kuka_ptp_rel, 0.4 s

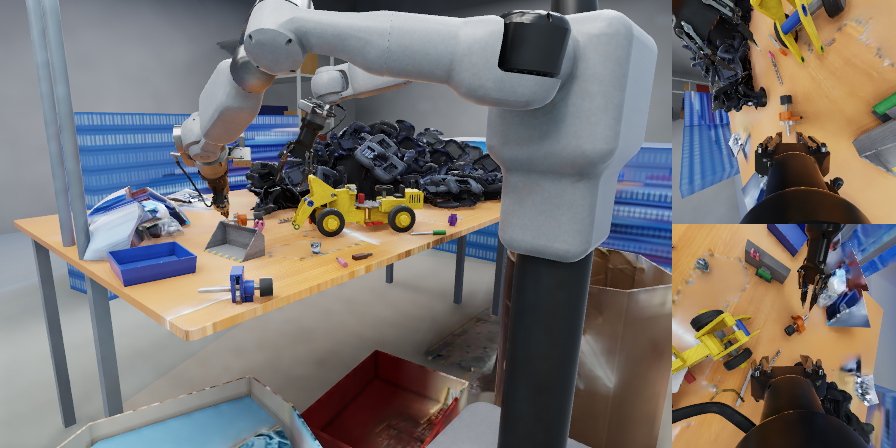R joints 44 82 -93 50 40 -6 -54, 709 34 123, 29 27 -92, 85 36 38, 71. L joints 142 55 -77 -55 -19 -29 16, 755 217 61, 53 -49 -70, -56 41 -72, 29. Camera -249 853 295, 67 -71 -23, -73 -68 0

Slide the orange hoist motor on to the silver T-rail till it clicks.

R: GRIP(71.3)
L: PTP_REL {A1 3.38, A2 3.57, A3 -1.58, A4 9.16, A5 -6.62, A6 -7.32, A7 6.66}
L: GRIP(29.7)
